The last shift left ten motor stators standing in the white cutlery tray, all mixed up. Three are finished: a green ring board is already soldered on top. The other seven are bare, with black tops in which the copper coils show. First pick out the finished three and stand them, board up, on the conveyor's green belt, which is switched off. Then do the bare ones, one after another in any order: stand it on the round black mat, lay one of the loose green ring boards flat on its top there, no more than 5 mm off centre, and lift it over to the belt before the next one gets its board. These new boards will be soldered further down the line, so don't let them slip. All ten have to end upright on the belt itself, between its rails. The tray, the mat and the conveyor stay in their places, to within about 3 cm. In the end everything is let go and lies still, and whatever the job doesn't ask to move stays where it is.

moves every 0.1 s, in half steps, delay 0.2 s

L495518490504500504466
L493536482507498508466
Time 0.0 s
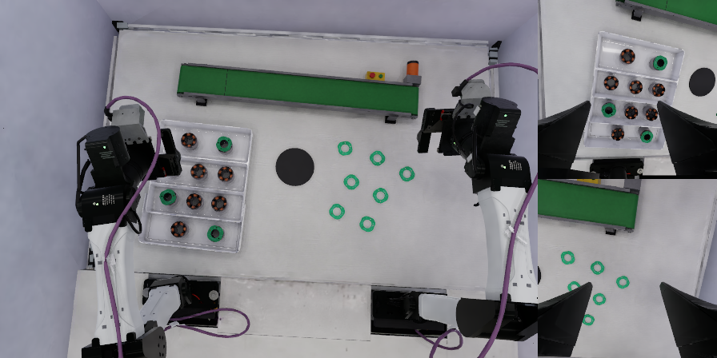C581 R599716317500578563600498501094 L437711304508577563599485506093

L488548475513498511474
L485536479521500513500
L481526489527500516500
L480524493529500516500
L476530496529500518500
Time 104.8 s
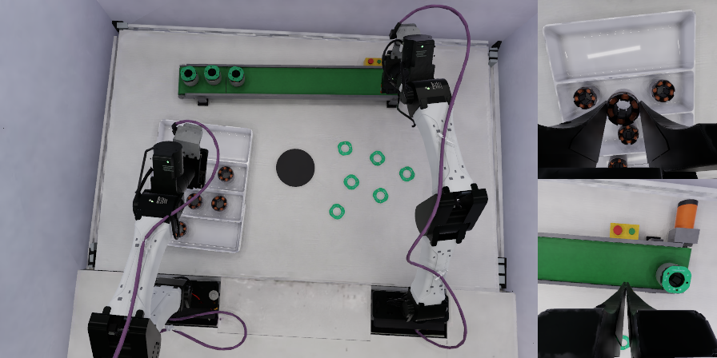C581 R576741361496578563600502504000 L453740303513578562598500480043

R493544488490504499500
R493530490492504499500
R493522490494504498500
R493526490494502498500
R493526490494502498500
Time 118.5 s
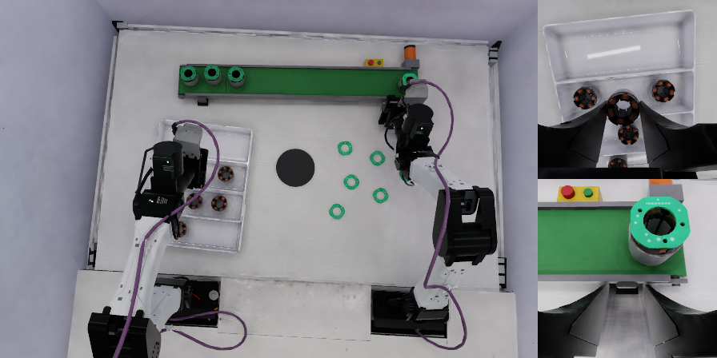C581 R588762353502546589600501497046 L453740303513578562598500480043

R502508500
R500508500
R502508500
R500508498
R500508498
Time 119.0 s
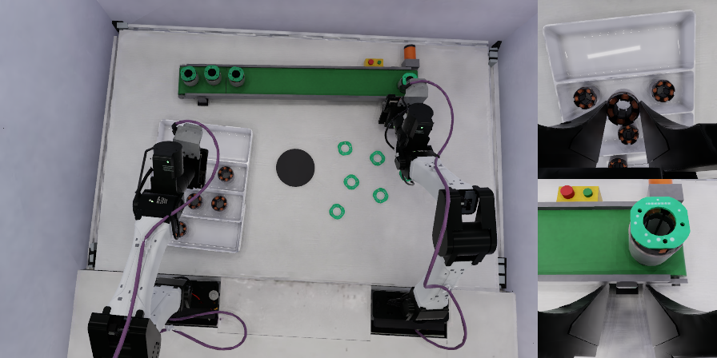C581 R588762353502547588600501497046 L453740303513578562598500480043

R500508498
R502508498
R502506498498500500460
R502504496498500500460
R496504496498500502465
R495500492498500500472
R495500492498500500472
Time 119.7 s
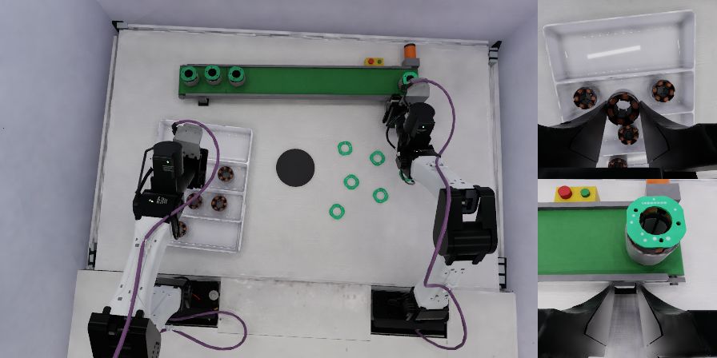C581 R589762353503546589600501496030 L453740303513578562598500480043

R495500492498500500472
R493500488
R493500484
R493500478498502500490
R494500474
R496500468498506500490
R496500464496506500490
R495500460496506500490
R495500456494508500490
R493500452492508501490
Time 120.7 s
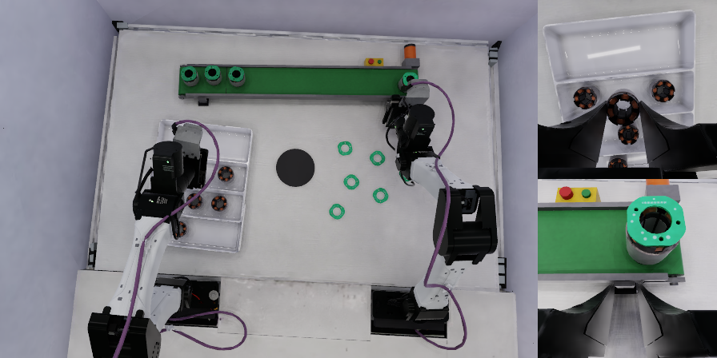C581 R589762353503544590600501497030 L453740303513578562598500480043

R493500452492510501490
R493500452492510501490
R493500452492510501490
R493500450492510501490
R493500450492510501490
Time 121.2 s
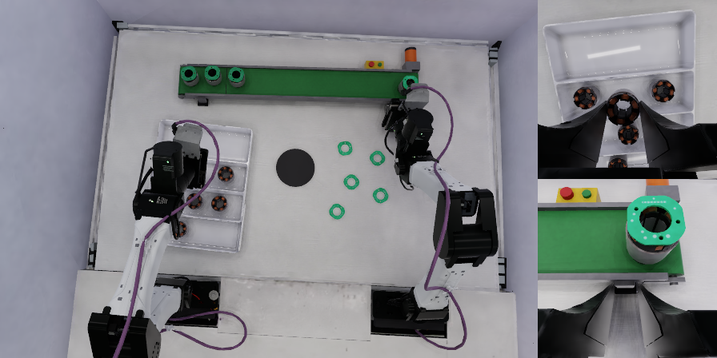C581 R589762350504544590600501495030 L453740303513578562598500480043

R493500450492510501490
R493500452492508501490
R495498452492508501490
R495498452492508501490
R495500454492508501490
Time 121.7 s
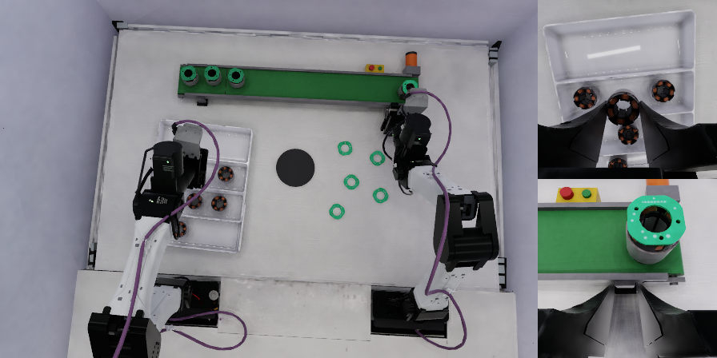C581 R588762348506544589600501493030 L453740303513578562598500480043

R495498460492506501490
R496498464492506501490
R496498466492506501490
R496498466492506501490
R496498466492506501490
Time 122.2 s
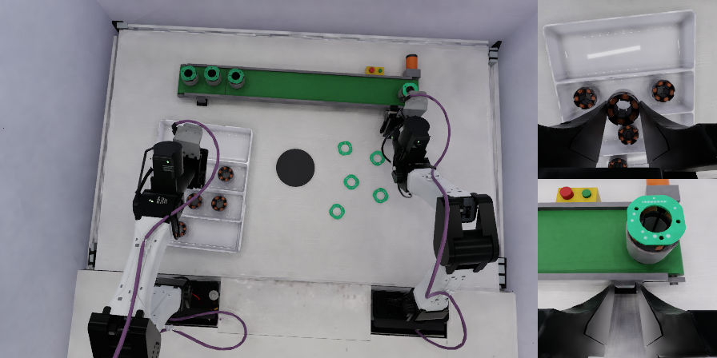C581 R588762346507545589600501492030 L453740303513578562598500480043

R498498470494504500490
R499498482
R502498494
hold
hold
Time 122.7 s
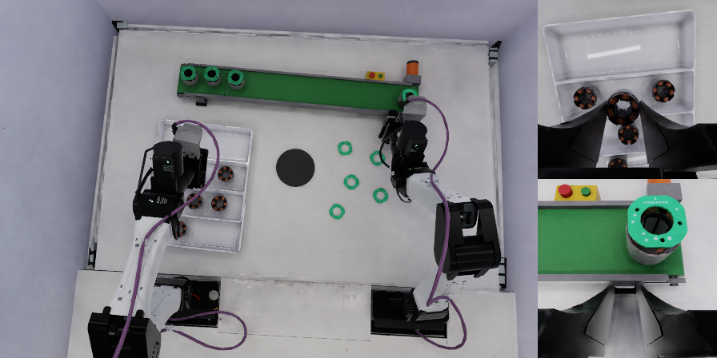C581 R587762342509547588599501489030 L453740303513578562598500480043

hold
L522500501500504500490
L546498503
L571498505500508500490
L587496508502508498490
L587492514502506498490
L586484520506502498490
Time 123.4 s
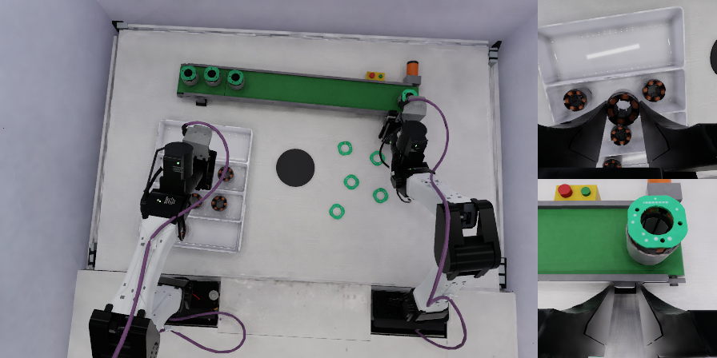C581 R587762341509547588599501489030 L461741302517579559596500473043

L586480526508500497490
L588482524508500497490
L588484524506500498490
L588484524506500498490
L588482524506500498490
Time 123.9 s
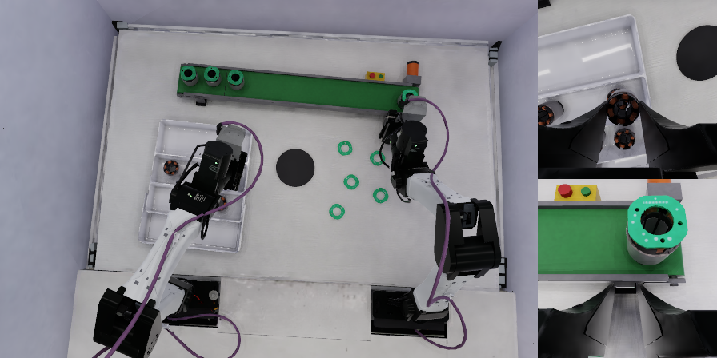C581 R587762341509547588599501489030 L477741303520579557595500467043

L588484522506502498490
R498498500500500500521 L588484520506502498490
R498498502500500500521 L587486518506502498490
R498498502500500500521 L587488516506502498490
R502498504 L589490516504502498490
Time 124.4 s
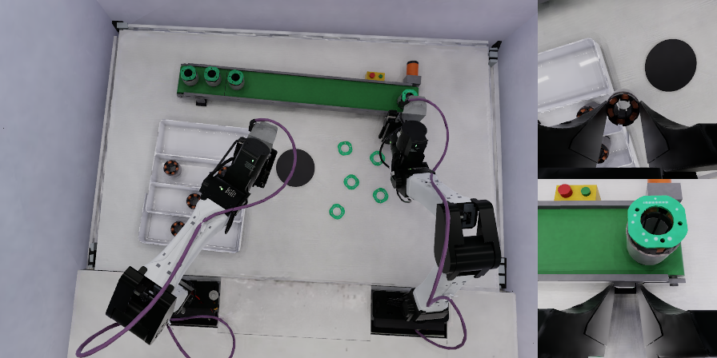C581 R587762341509548587599501489039 L494741305524579557592500462043

R502496494500502500500 L587500516504502498490
R501494484498502500500 L585510516
R502490468494502500500 L573530513502500500490
R499486458490502501500 L567542514504500498490
R500470464492504501500 L551550517506500498490
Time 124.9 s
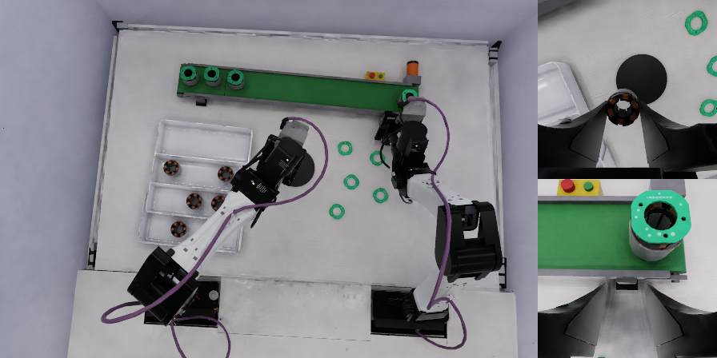C581 R587762339508550586600501490050 L512744306527579555590500456043

R498456476496504502500 L541554517508498495490
R497440488500504504500 L529546518508496495490
R495432492500502506500 L519542515508496495490
R494428494500502506500 L509538507506496498490
R494422498500502506500 L502536502
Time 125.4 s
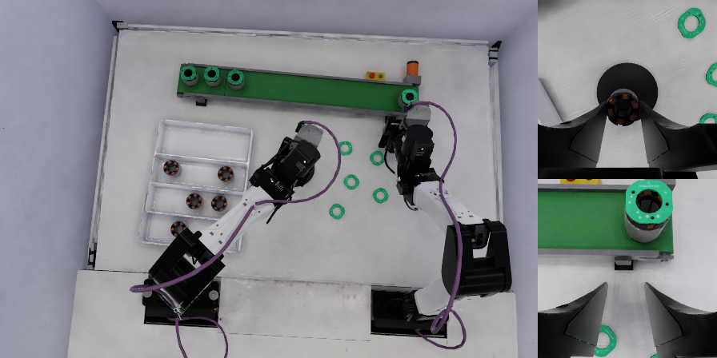C581 R587757332508555583600500490050 L519753308528579555589499455043

R492414507503504508500 L502526500
R493406514507504508500 L500518500
R493404514507504508500 L500512500
R493406510507502508500 L498512498
R480434493502494506522 L498514496500496502514
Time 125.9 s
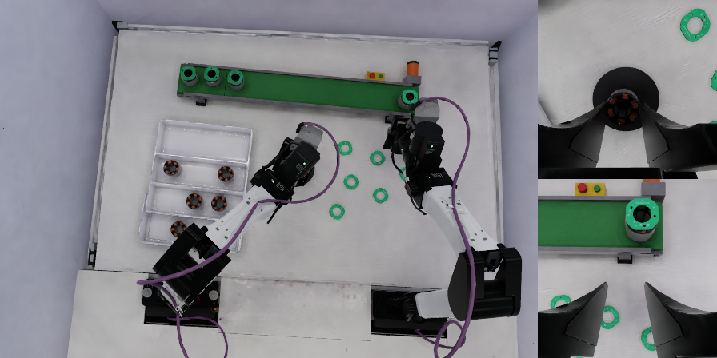C581 R587746329507558581599502490050 L520757309529577556589499455043

R467460478500484504522 L496516496500496502514
R453486461498474504516 L496514494500498502513
R440502448496464502500 L496514494
R434518434492458499500 L489494481
R430518434492456497500 L484470471
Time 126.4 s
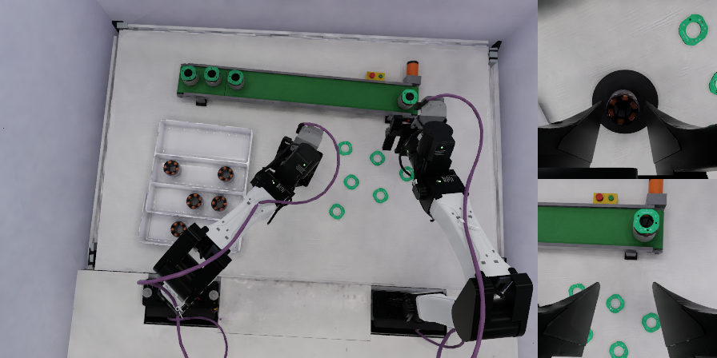C581 R583738323499560580600505498072 L520757309529576558590499456056

R430514436494456496500 L479442459
R430512436496456496500 L473414454
R432514436496456496500 L476390464
R434514434496456494500 L474388472
R434516434494454494500 L452416473498494502500
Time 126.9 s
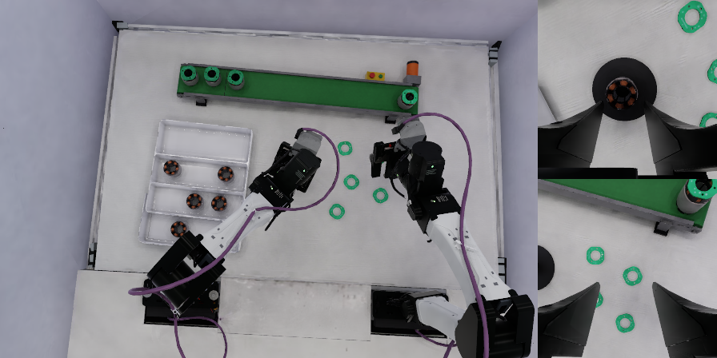C581 R573741310482566573598504520072 L518752304529577557590499456056

R436518434494454494500 L434432476500490502500
R436518434494456494500 L414444476504488500506
R435520430493456492500 L400458472506486498506
R435520430493456492500 L388478475506484500505
R437520430495456492500 L389486481506484500500
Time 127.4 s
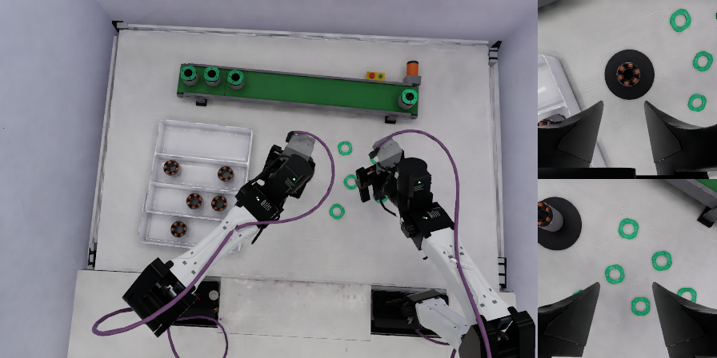C581 R561745294465571561589503546072 L509739299528575560591499459061

R439526430495456492500 L397488485508484499500
R441530430495458492500 L401484486510486497500
R444538434495460492500 L403480488512486495500
R446544439495462492500 L403480488514488497500
R459550457498470494500 L405482488514490497500
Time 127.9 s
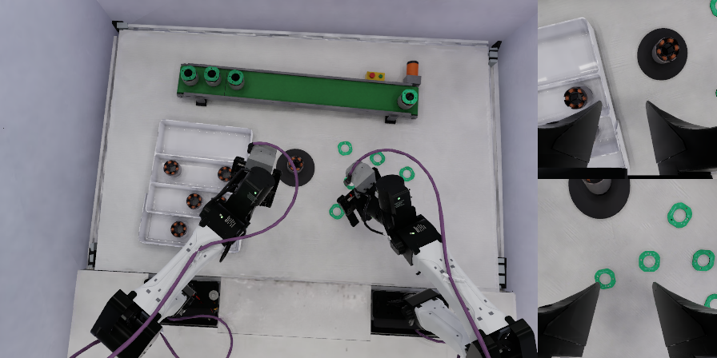C581 R552749281456575549575502566072 L491740294522574564595499469061

R468552474500478498500 L409484486512492497500
R478538493504488500500 L409488484512492499500
R480524507504492502500 L411488482510494499500
R479506513508494503500 L412494480510494499500
R481500517508496503500 L417498481508496499500
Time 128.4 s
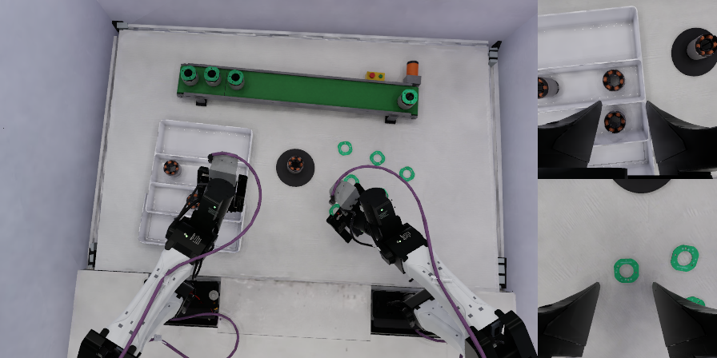C581 R548757271453579538565502576072 L472738291515568571598499480061

R483502515506496504500 L443502484
R483516513504496504500 L455508485504504502500
R485524511 L465514486502506502500
R490528505 L461518485502504502500
R492522503 L465510490504504500500
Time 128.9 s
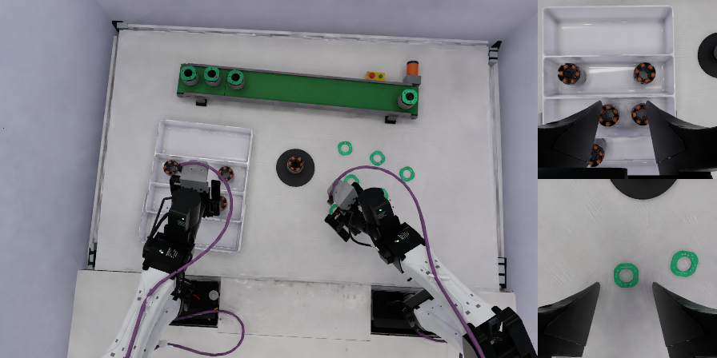C581 R547758273452578540564501576072 L457739288509565575599500488061

R492516505 L480508495506506500500
R490512507 L490508499506506500500
R492512505 L496510498504508500500
R494510502 L494510500504506500500
R494510500 L492508503506506500500
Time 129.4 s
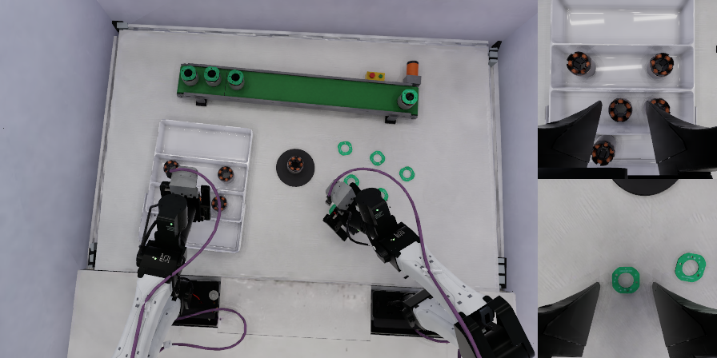C581 R546762273451578540564501577072 L452743286508565576599500490061

R494512500 L494508502506504500500
R496512500 L496504502506506500500
R494508500 L498496504506506498500
R494506500 L498492504506506498500
R494504500 L500490504504506500500
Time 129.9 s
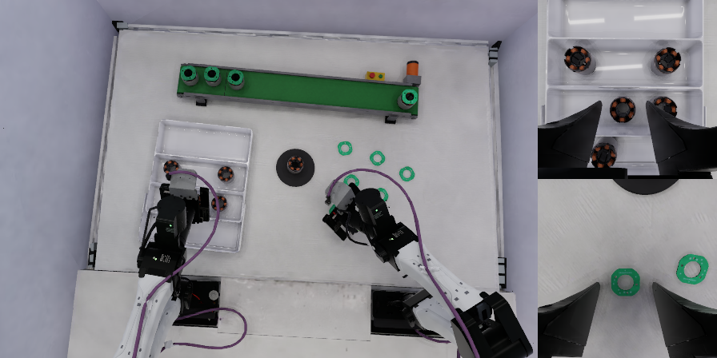C581 R546763273451577540564501577072 L451746286508565576600500490061

R496504498 L502492502504506500500
R496504498 L502494502502506500500
R498504498 L502494502502506500500
L502494502
L500494502
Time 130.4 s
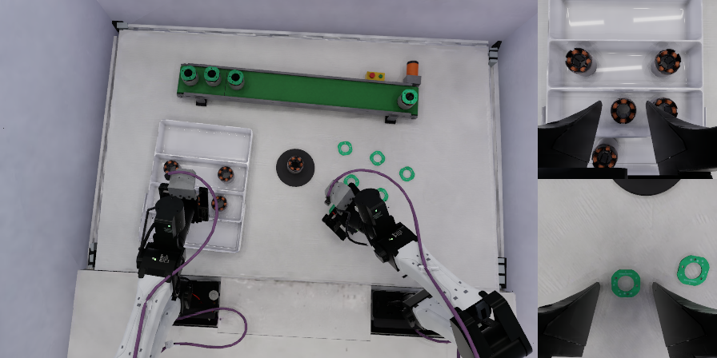C581 R546763273451577540564501577072 L451746286508564576599500489061

L500494502
L500496502
hold
hold
hold
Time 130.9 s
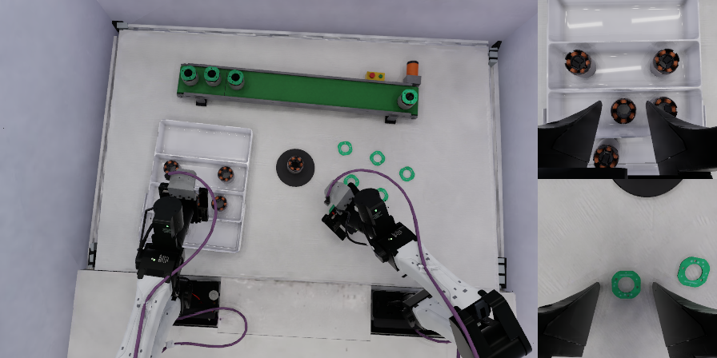C581 R546763274450577540564501577072 L451745286510563577599500487061

R500502498500500498460
R498502500500500498460
R498502500500500498460
R500502500500502498462
R502502500498502498462
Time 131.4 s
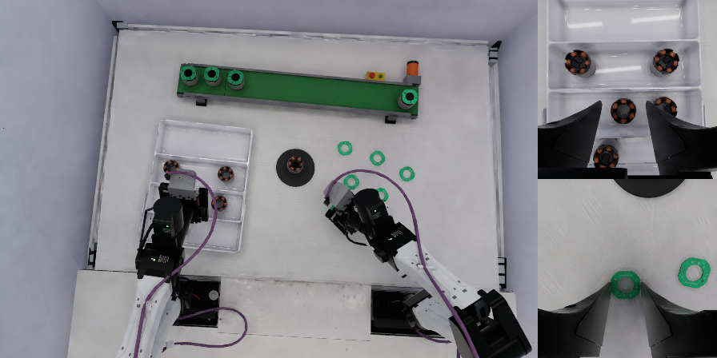C581 R545764273450577540563501578039 L451745286510563577599500487061

R502502500498502498462
R504478502
R502456502
R500428504
R497402510
R484384527506504504490
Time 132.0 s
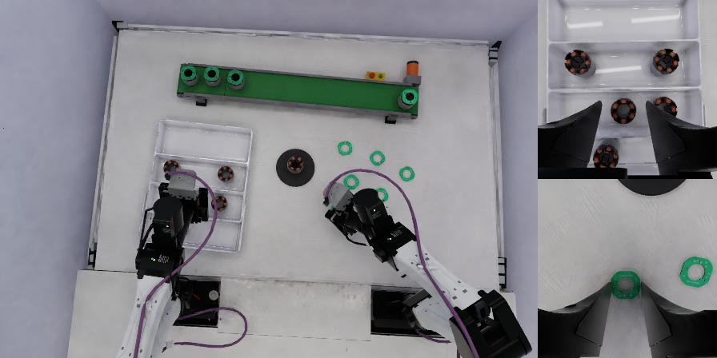C581 R546763272451578538563502578039 L451745286510563577599500487061

R478386531506506504490
R468408538502510502490
R463424545500514500490
R456444557500516498490
R452462565500518498490
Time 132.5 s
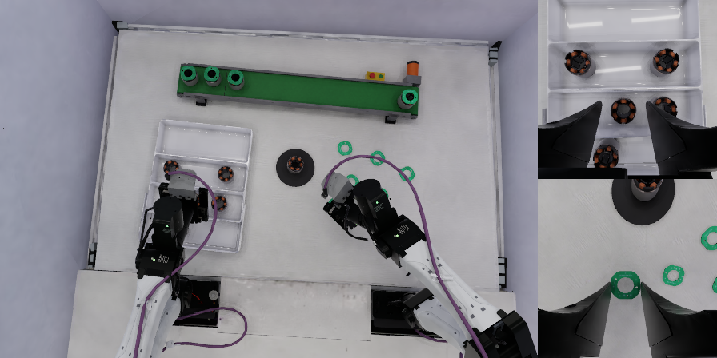C581 R540745278450576540563501578039 L451745286510564577599500487061

R450474569500520498490 L500518496492500501500
R452478569502520500490 L497534492484500501500
R464474556504518502490 L497536492484500503500
R469476552506518504490 L497538490482500503500
R473474548506516504490 L497530492486500503500
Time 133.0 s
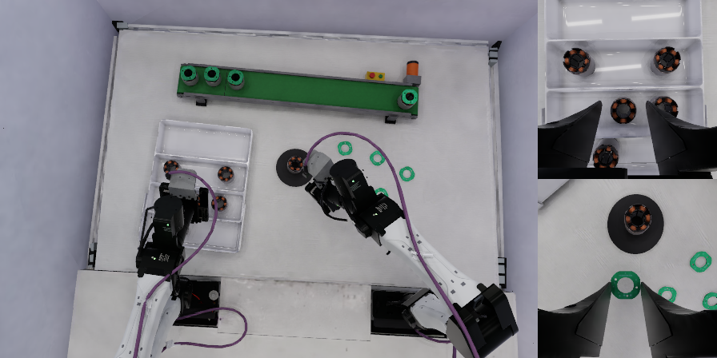C581 R531744287454579541567501574039 L451747286510566575599500487061

R469474550508514503490 L497526492488500501500
R469474548508514503490 L497524492488500501500
R479472539508512505490 L498518494492500501500
R482474535508510505490 L498514494494498500500
R484474535508510505490 L498510496494498500500
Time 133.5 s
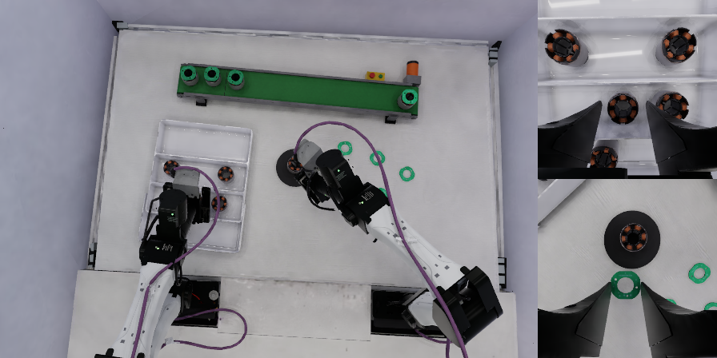C581 R526746293457580542571501571039 L450754284509574566599500487061

R482476537508510505490 L498512496494500500500
R480478537510510505490 L498514494494500500500
R480478537510508507490 L498512494494500500500
R480474535510508507490 L498510496
R482468533512508507490 L498508496
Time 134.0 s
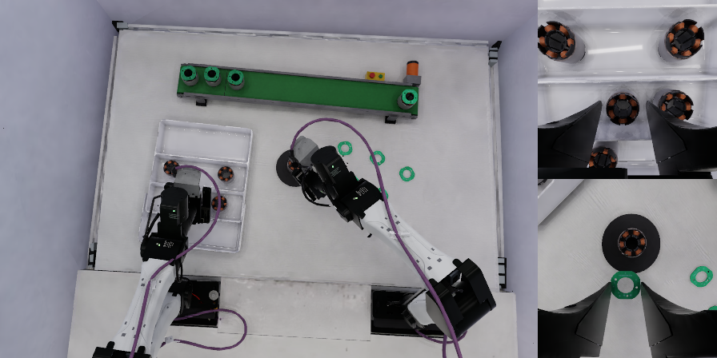C581 R525748294458581542572501569039 L450756283508576564599500487061

R484464533512508507490 L498504498
R486462529512506507490
R486462529512506507490
R488462529512506507490
R488466527510506507490
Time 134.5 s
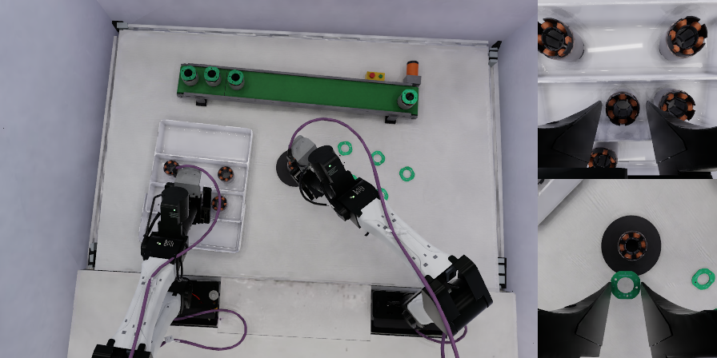C581 R524748295459580543573501569039 L450757283508577563599500487061

R493476516506504506490
R499488508
R502494502
R502496500
R502496500
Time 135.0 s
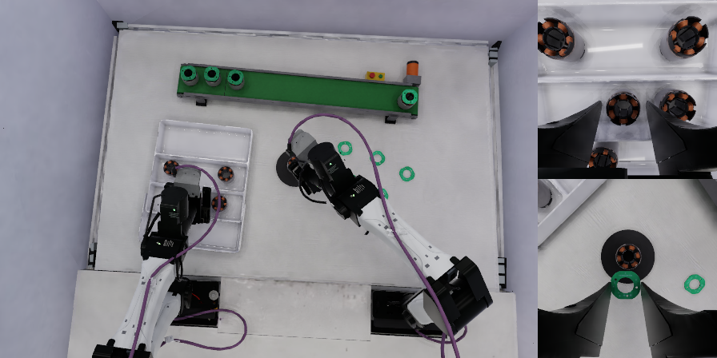C581 R522745299457577547574500567039 L450757283508577563599500488061

R502496500
R502496500
R502496500
R502496500
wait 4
R489502515
R478504528
R474506532
R478530528
R487552517491500493490
R489556513491500493490
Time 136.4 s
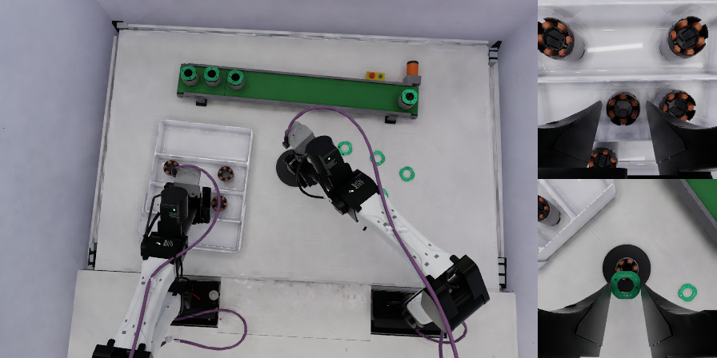C581 R518740304455574550574500567039 L450757283508577563599500488061

R491546509494500494490
R494542504494500496490
R496542502
R496544504
R496542504
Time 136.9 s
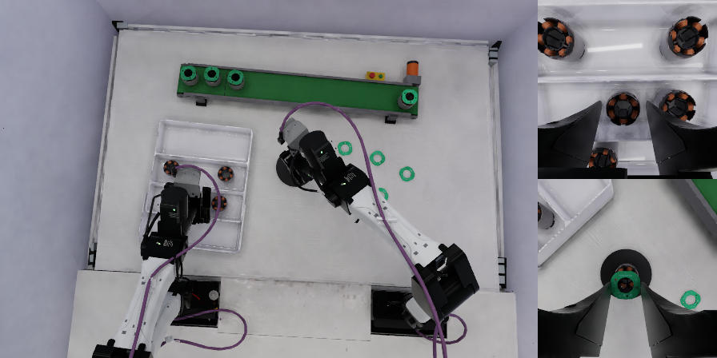C581 R517744306456576548574500567039 L450757283508577563599500488061

R496544504
R498546502
R498544502
R500542500
R502542496496500496490
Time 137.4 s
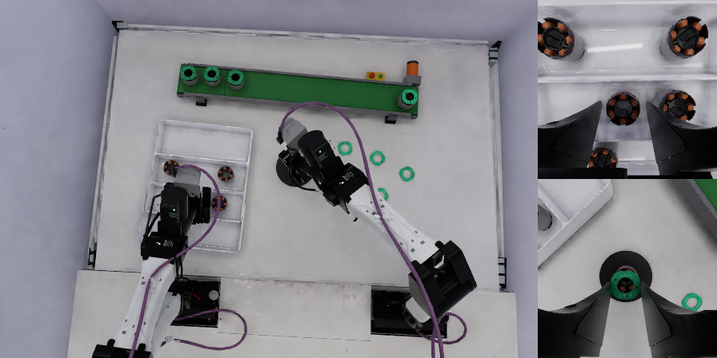C581 R516745307456575549574500567039 L450757283508577563599500488061

R504542496496500494490
R504542496496500494490
R506542494494500494490
R505540492494500494490
R505530492496500496490
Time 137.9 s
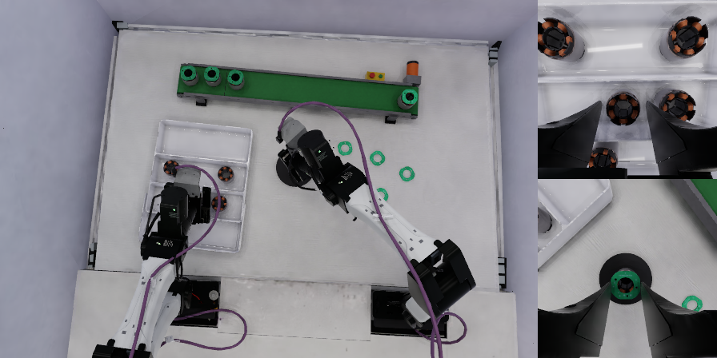C581 R516747307456575549574500567039 L450757283508577563599500488061

R506518494
R502506496
hold
hold
hold
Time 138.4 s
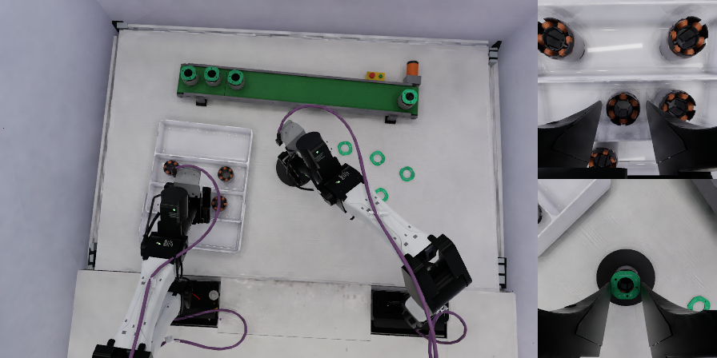C581 R516751306457577547574500567039 L450757283508577563599500488061

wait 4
R500498500500500500518
R500498500500500500518
R500498500500500500517
hold
R498518500
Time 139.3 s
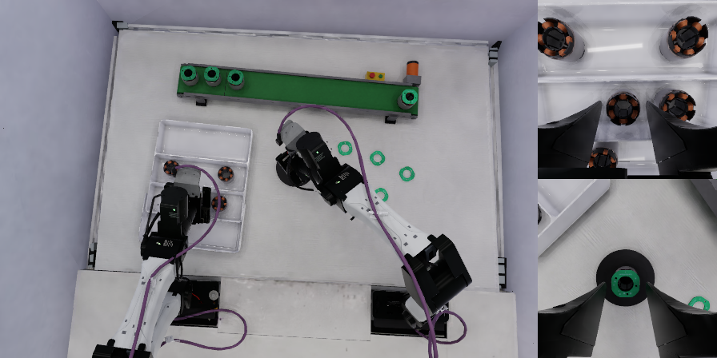C581 R516751306457577548574500567055 L450757283508577563599500488061

R498538500
R496548500
R496554502
R494540504
R492520505
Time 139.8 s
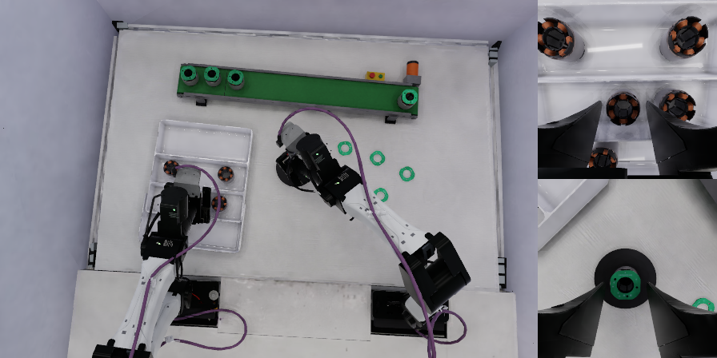C581 R517756306458577547574500567056 L450757283508577563599500488061

R492506505
R494502504
R496504502
R496506500
R496506500500500500460 L500502500500500500495
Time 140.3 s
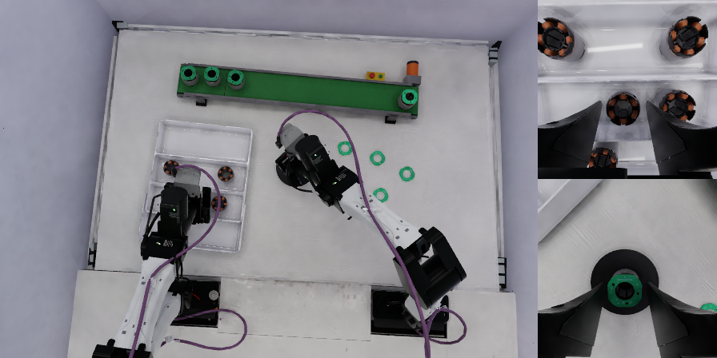C581 R516758306457577548574500567056 L450757283508577563599500488061

R498508498498500500460 L500502500500500500495
R500508498498500500460 L500502498500500500460
R500506498498500500460 L500502500500500500460
R500486498498500500460 L500502498500500500460
R500464498498500498460 L500502500500500500460
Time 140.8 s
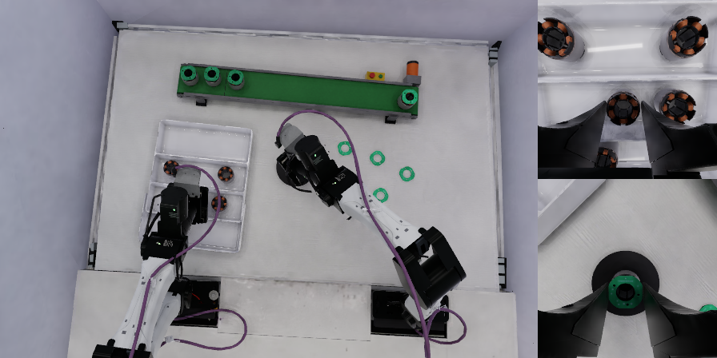C581 R516758307457576548574500567043 L450757283508577563599499487044

R500438498 L500478500500500500460
R500414498 L500456498500500500460
R498388500 L500428498
R495366508506500506490 L500404504
R493352509509500507490 L501392512
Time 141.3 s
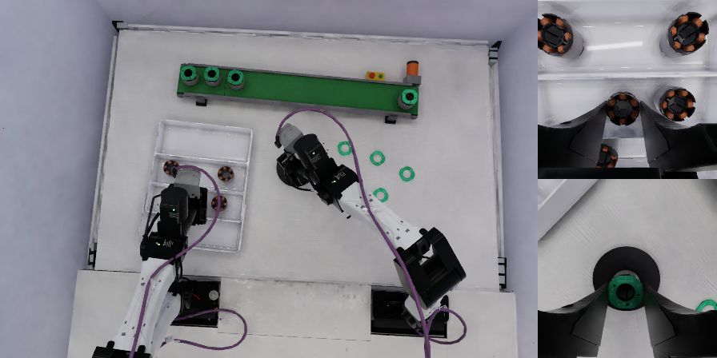C581 R517757305459580545574500567043 L450756281508578561599500487044

R495346508511500509490 L501396508
R494368506511500509490 L500430502
R498396502510500507490 L500458498
R500420500509500507490 L500476500
R500432500509500507490 L500478504
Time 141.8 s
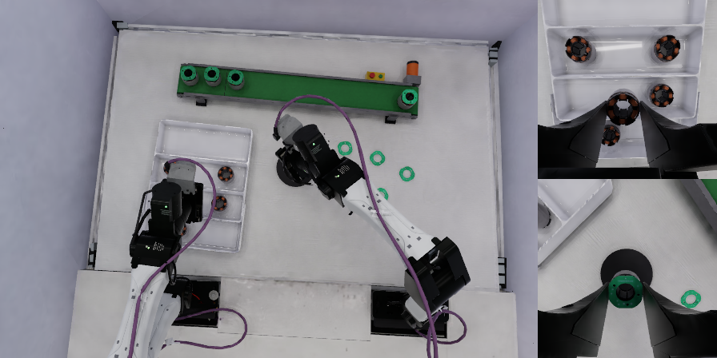C581 R516743306459580545574500567043 L450741282508578562599500488044

R496428504510500507490 L503474510506500500490
R495426508511500509490 L503472514508500499490
R495430508511500509490 L503472516508500499490
R493440510511500509490 L503478512508500499490
R496464506506500506490 L502488506
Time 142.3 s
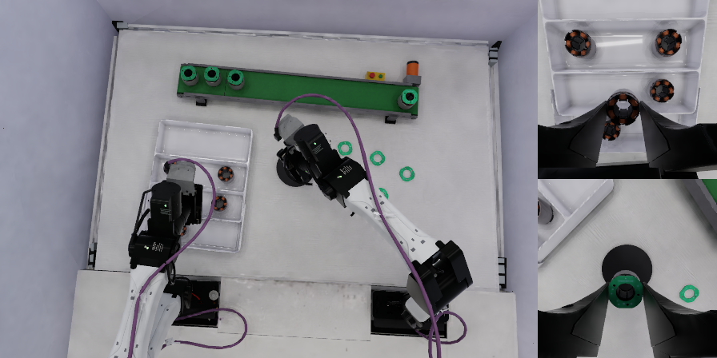C581 R517741305460580544574500567043 L450741282508579561599500488044

R500494502 L502496502
R502516500
R504522498
R502520500
R502520502
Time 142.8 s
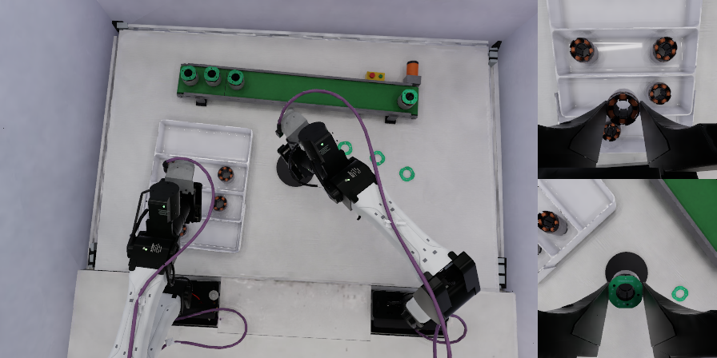C581 R516732307457576548574500567043 L450739283508577563599500488044

R502518502
R502518502
R502518502
R502516500
R502510500
R500504500
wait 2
